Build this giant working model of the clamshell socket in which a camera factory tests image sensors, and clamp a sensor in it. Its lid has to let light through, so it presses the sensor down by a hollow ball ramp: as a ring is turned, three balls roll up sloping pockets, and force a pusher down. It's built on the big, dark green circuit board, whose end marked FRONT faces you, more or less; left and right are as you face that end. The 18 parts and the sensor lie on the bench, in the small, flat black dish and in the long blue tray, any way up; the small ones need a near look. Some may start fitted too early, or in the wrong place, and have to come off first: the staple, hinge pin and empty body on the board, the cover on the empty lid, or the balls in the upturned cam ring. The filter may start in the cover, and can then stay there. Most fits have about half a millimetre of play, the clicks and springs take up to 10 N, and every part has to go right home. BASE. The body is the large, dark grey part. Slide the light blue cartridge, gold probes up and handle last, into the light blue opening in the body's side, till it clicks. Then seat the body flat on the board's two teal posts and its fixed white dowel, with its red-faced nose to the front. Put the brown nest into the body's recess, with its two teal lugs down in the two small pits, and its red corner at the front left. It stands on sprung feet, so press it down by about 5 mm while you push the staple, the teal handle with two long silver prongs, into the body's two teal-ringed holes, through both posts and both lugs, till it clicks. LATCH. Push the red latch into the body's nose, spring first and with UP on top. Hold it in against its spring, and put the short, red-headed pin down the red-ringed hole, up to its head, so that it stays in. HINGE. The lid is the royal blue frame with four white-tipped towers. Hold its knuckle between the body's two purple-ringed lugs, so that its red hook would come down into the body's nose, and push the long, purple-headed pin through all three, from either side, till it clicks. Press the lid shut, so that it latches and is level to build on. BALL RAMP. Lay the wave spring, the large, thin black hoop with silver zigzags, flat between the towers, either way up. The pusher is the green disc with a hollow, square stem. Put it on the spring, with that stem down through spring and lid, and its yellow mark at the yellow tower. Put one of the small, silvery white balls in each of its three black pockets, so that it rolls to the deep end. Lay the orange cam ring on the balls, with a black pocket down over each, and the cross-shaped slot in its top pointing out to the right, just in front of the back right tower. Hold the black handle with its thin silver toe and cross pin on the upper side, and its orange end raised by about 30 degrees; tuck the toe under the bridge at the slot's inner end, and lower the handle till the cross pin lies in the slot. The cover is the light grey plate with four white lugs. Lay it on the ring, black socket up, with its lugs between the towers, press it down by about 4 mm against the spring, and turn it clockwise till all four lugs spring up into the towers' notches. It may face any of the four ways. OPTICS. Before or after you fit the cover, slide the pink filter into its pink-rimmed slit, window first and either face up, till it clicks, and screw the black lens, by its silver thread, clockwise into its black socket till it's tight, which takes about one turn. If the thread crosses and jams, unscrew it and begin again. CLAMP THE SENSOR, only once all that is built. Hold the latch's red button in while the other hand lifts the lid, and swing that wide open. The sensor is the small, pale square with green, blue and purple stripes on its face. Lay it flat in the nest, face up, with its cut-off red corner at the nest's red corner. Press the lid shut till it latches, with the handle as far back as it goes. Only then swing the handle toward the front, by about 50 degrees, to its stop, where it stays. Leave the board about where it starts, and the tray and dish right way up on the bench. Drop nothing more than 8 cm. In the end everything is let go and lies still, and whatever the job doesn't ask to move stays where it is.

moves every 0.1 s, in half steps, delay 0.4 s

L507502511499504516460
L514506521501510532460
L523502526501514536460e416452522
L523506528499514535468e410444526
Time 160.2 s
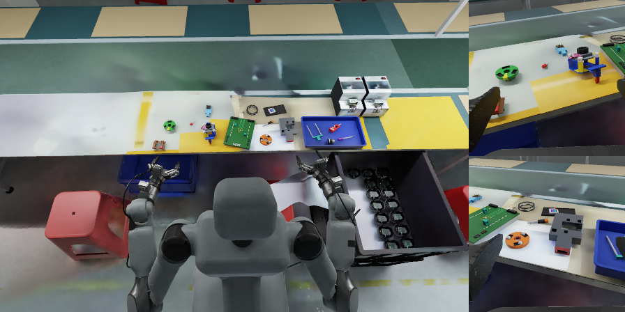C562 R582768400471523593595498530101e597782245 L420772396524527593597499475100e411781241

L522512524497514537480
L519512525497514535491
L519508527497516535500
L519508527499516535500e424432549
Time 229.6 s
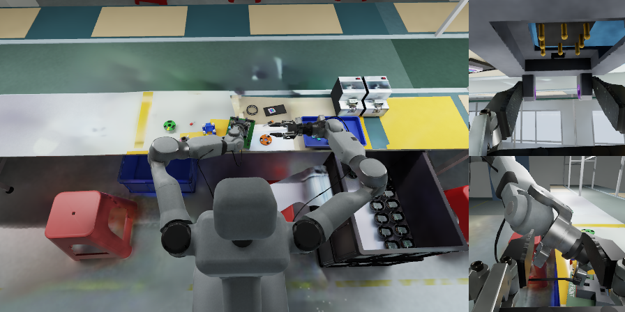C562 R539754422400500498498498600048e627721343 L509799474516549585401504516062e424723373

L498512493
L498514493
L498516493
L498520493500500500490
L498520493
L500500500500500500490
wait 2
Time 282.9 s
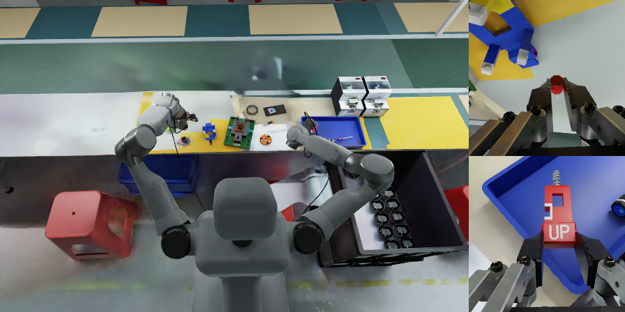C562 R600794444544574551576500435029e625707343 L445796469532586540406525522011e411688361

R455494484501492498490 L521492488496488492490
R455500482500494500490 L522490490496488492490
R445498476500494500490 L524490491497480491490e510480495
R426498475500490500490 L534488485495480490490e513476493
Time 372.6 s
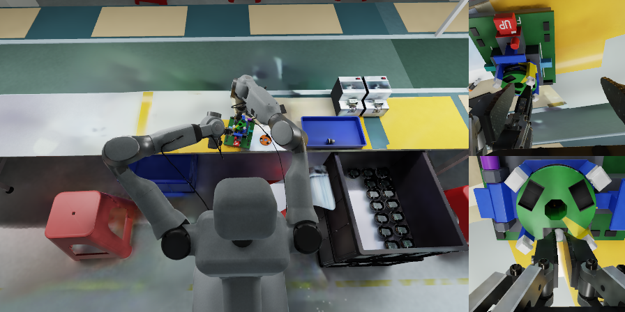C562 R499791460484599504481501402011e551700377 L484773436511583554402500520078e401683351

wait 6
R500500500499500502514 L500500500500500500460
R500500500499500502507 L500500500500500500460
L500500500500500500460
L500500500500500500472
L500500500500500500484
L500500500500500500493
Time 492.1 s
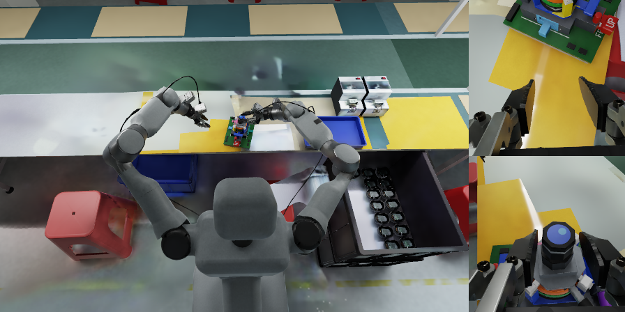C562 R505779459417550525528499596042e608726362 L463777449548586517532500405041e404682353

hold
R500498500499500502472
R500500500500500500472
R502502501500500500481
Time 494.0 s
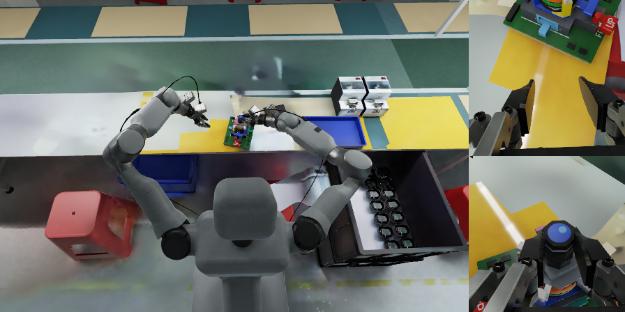C562 R505779460433554550559499581028e616724355 L463777449548586517532500405041e404682353

R494502492498532499490e482484517
R494502492498532499490
R494500494500534500490
R494502494500534500490
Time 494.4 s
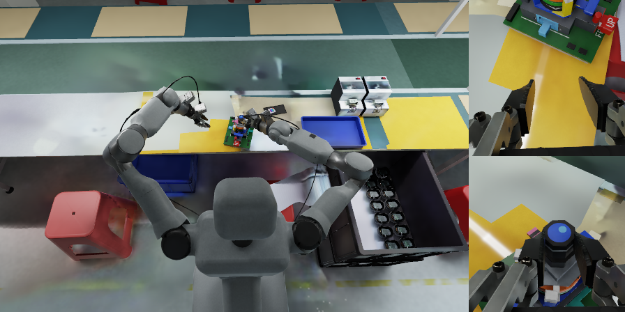C562 R506779460449555566579499562028e616725355 L463777449548586517532500405041e404682353

R494502494500534500490e455490536
R494502494497534501490e448484538
R494502494498532499490
R493500496500532500490
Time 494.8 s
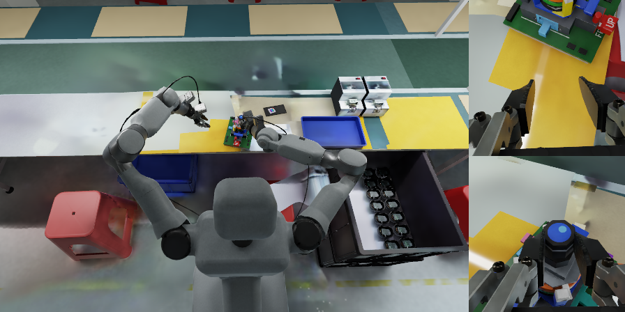C562 R506779459468555577592499539028e611724360 L463777449548586517532500405041e404682353

R494502498500534500490
R494502498500534500490e423482537
R494502500497534501490e420470536
R496500501498534499490
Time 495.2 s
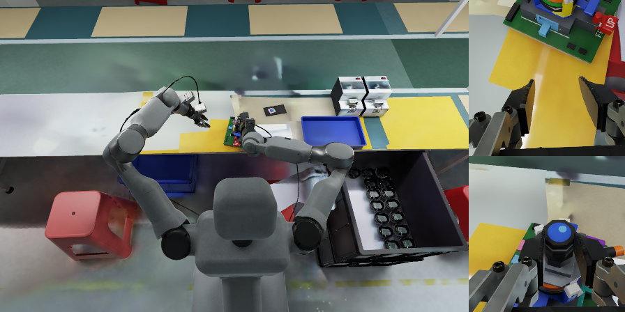C562 R506779459490555583599499513028e600723367 L463777449548586517532500405041e404682353

R496500499501536498490
R496500499500536500490e411470522
R494500500499520502490e446468512
R496498501
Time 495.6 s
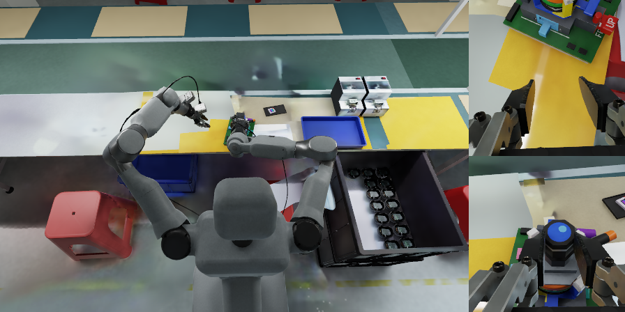C562 R506779459512556582599500486028e585721374 L463777449548586517532500405041e404682353

hold
hold
hold
R498500499499498497514
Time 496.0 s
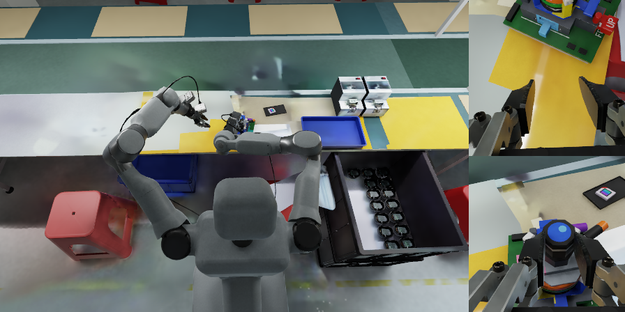C562 R506779459527556579595500467028e572718378 L463777449548586517532500405041e404682353

R498500499498498499514
R498500499500500500511
hold
hold
hold
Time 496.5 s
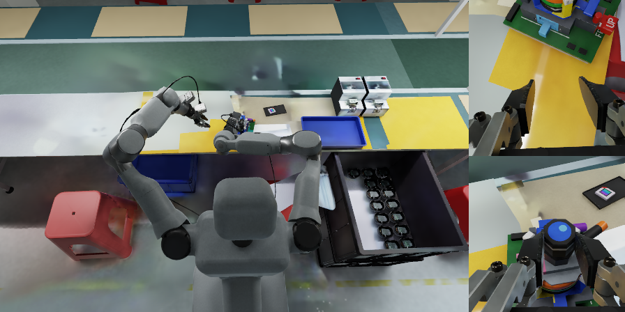C562 R506779459527556578595499468034e572718378 L463777449548586517532500405041e404682353

hold
R501500503500484500500
R499500502502466501500
R507500498503462499500
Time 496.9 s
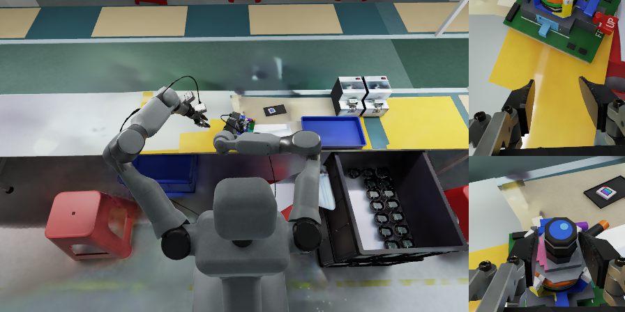C562 R505779459527556578595499468040e573718378 L463777449548586517532500405041e404682353

R500502492501462498500e571466474
R498500493500462500500e568466471
R503498497503462499500
R503502497503462499500
R502504494500462500500
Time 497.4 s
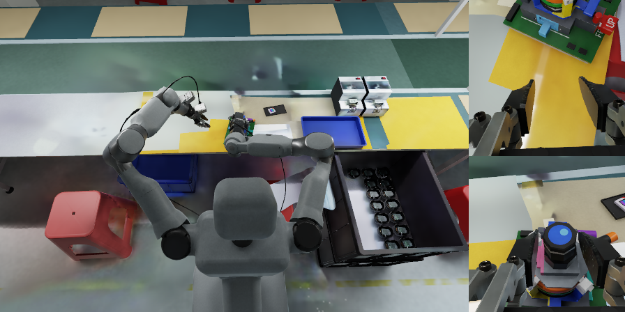C562 R505779459508555583600500490040e585716374 L463777449548586517532500405041e404682353

R503500497500464500500
R506500500502464501500
R504500499502464501500
R508502500502464501500
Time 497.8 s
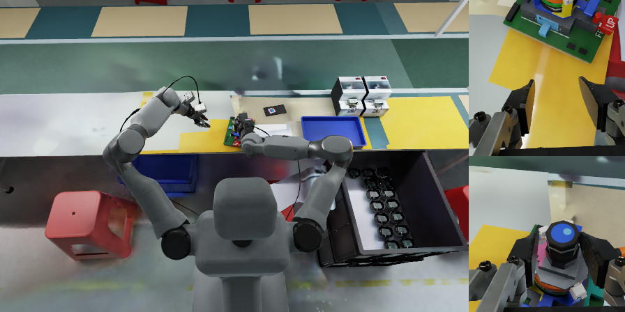C562 R504779459483554583598499520040e599712367 L463777449548586517532500405041e404682353

R508500502502464501500
R509502505500464500500
R508500507502464501500
R508500507502464501500
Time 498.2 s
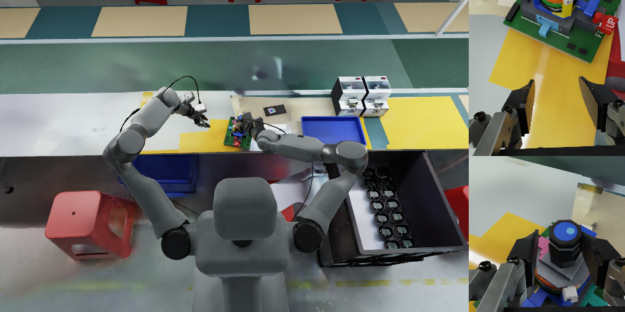C562 R504779458460553575588500547040e610711360 L463777449548586517532500405041e404682353

R506500506502466501500
R506500506502466501500
R504500508502464501500
R506502508501464503500
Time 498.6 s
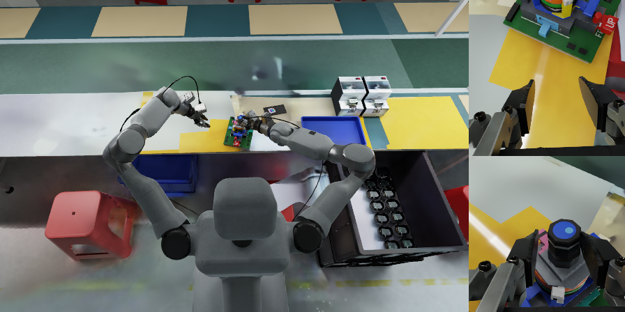C562 R504779458439552561571500571041e614710356 L463777449548586517532500405041e404682353

R506502508499464502500
R508504509500464500500
R505504512503482499500
R507506513
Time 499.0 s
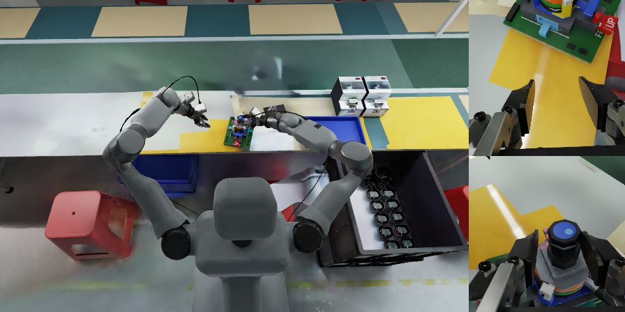C562 R504779457424550542548499588041e612710358 L463777449548586517532500405041e404682353

hold
hold
hold
R500502500500500500473
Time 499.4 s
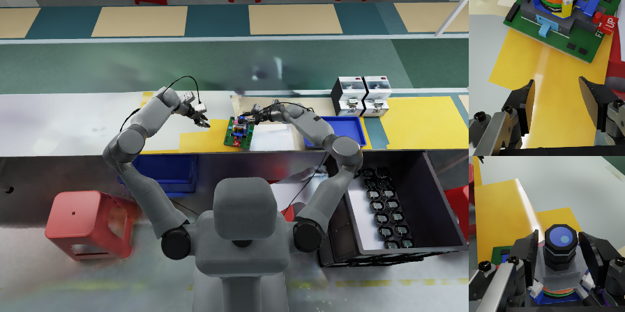C562 R505779458417550527530499595041e606712363 L463777449548586517532500405041e404682353

R500502500500500500473
R500500500500500500482
R498500499500500500487
R500500500500500500487
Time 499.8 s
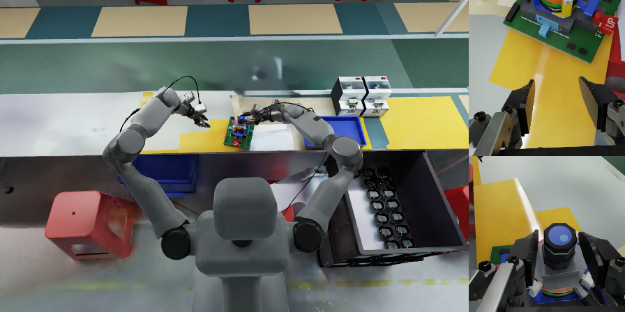C562 R505779458418550527530499595037e606712363 L463777449548586517532500405041e404682353

R500500500500500500487
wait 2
R496502501499510502490
R492502504501520503490
R494500498501526503490
R497500497500532500490
R497500495500534500490
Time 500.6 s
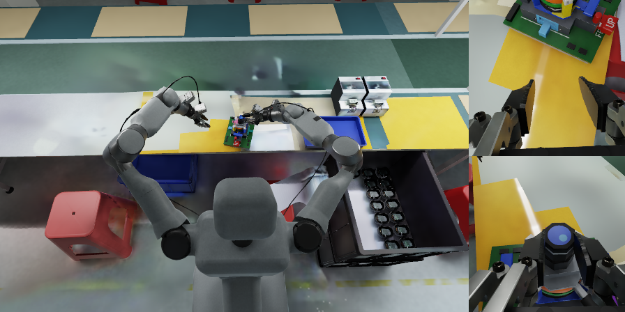C562 R505779459418549530533499594028e607712362 L463777449548586517532500405041e404682353

R496498492500534500490
R496500492497534501490
R496500492498532499490
R496500492498532499490
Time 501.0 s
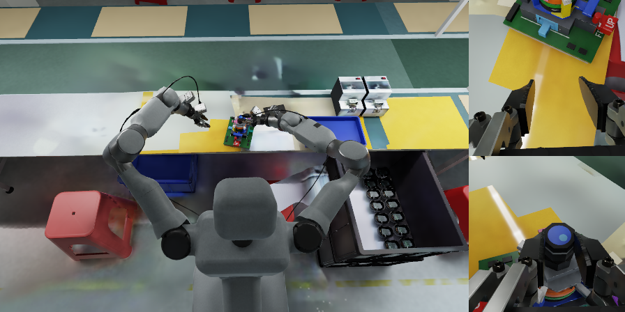C562 R505779460426548546552498585028e612711358 L463777449548586517532500405041e404682353

R496500492499534502490
R495502494500534500490
R495502494498534499490
R495502494497534501490
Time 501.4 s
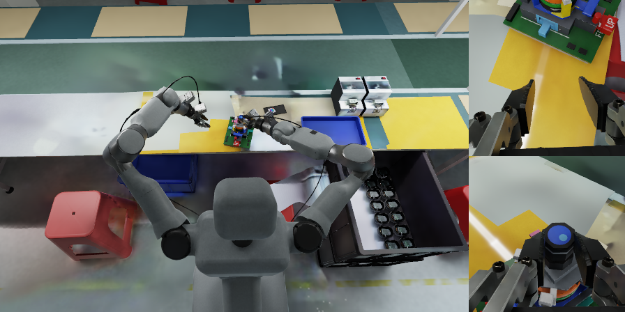C562 R505779460443549566575499566028e614711357 L463777449548586517532500405041e404682353

R495502494499534502490
R495502496500534500490
R495502496500532500490
R495502496499534502490
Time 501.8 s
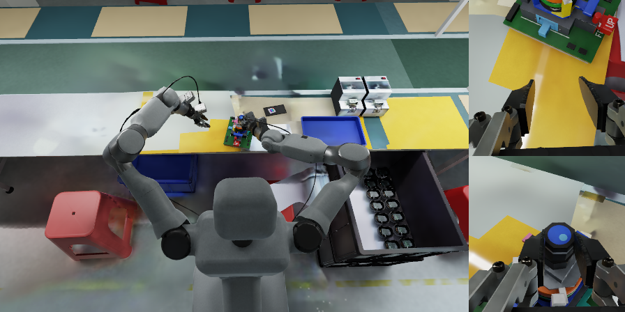C562 R506779460462549579590499543028e610713360 L463777449548586517532500405041e404682353

R497502497497534501490
R494502498498534499490
R496502499500534500490
R496502499499534502490
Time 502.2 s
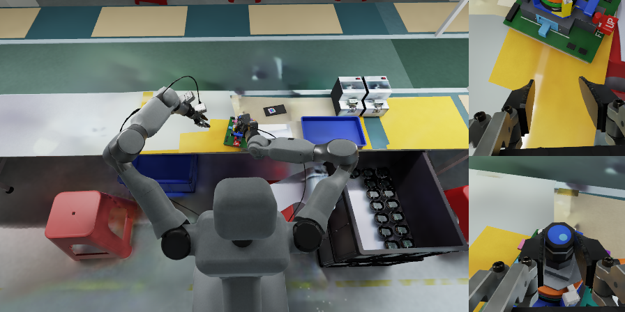C562 R506780460485548586598499518028e600715367 L463777449548586517532500405041e404682353

R500502500497536501490
R498500499497536501490
R497500501500536500490
R497500501500520500490e446482512
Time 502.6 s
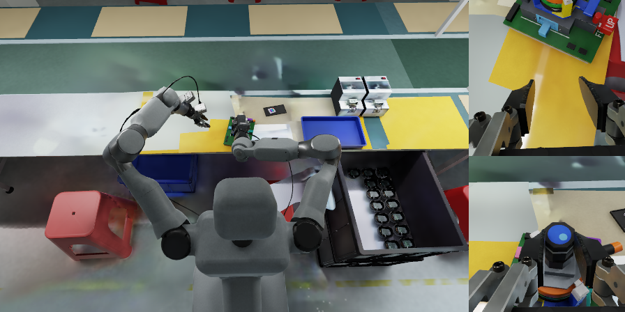C562 R506780460507548587600500492028e586717374 L463777449548586517532500405041e404682353

Re480478502
hold
hold
hold
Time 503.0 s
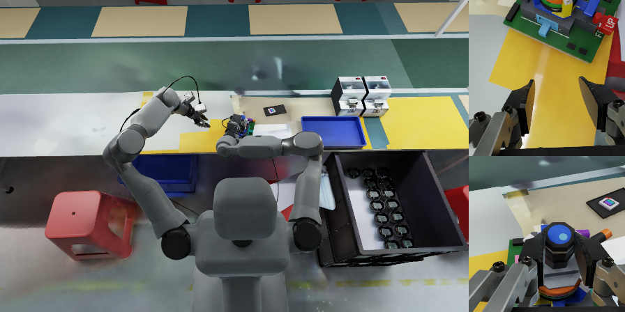C562 R506780460525549583596500471028e573718378 L463777449548586517532500405041e404682353

R499498502500500500514
R499498502500500500514
R498500499500500500511
hold
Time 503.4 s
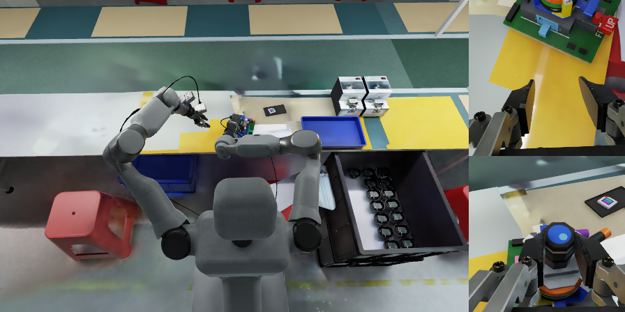C562 R506780460526549583595500470028e571716378 L463777449548586517532500405041e404682353

hold
hold
hold
R500500500500484500500
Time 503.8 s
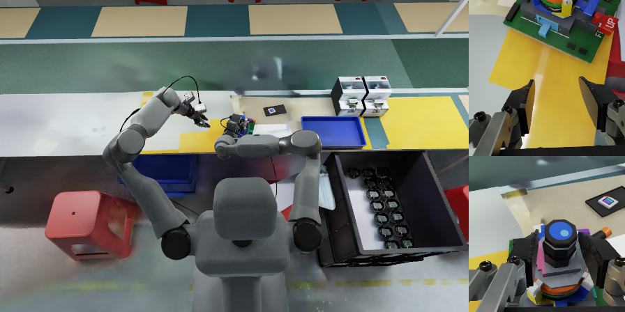C562 R506780460526549583595499470040e573716378 L463777449548586517532500405041e404682353

R498500499500468500500
R505500497500462500500
R500502494500460500500e578472472
R500502494500462500500e573472468
R502500494499464497500
R504502495499462497500
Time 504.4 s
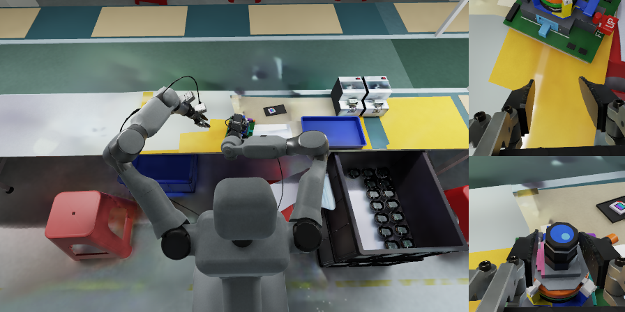C562 R505780460513549586599500485040e580715376 L463777449548586517532500405041e404682353

R503500497500462500500
R507502498500464500500
R505502497500464500500
R506502500500464500500
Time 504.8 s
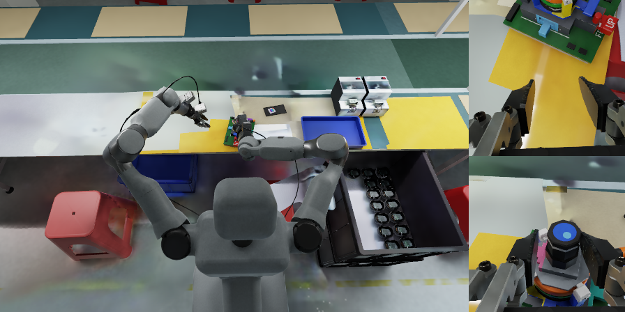C562 R504780460487549586599500514040e595710369 L463777449548586517532500405041e404682353

R508502500501464498500
R508500502501464498500
R508500502501464498500
R509500505501466498500
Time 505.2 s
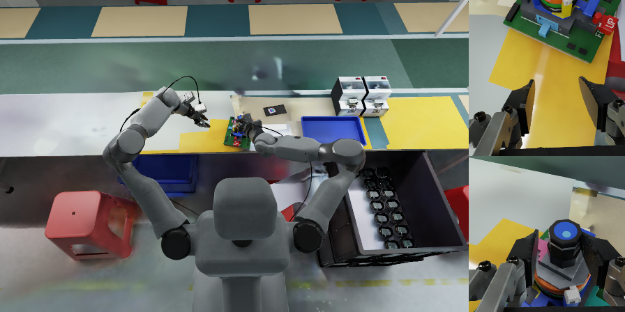C562 R504780459463549579591500542041e607709361 L463777449548586517532500405041e404682353

R509502505500466500500
R508502507500464500500
R510502507501464498500
R510502509501466498500
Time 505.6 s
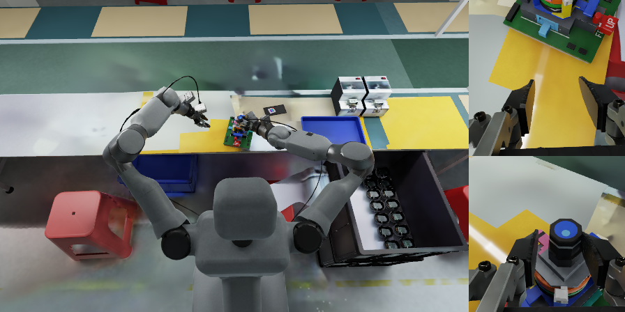C562 R504780458440549563572500569041e613708357 L463777449548586517532500405041e404682353

R508504509500466500500
R508504509500464500500
R508506509501464498500
R507506511501482498500
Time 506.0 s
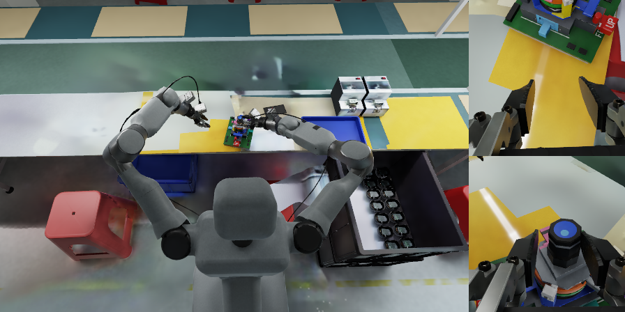C562 R504780457426549546553500585041e611708358 L463777449548586517532500405041e404682353

R507506511
R504504501
hold
hold
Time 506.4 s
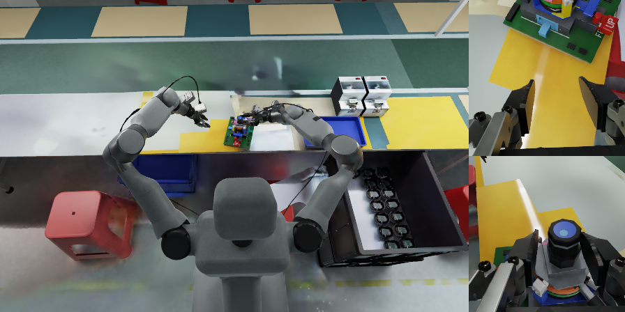C562 R505780458417549525529500596041e605710364 L463777449548586517532500405041e404682353

hold
hold
hold
hold
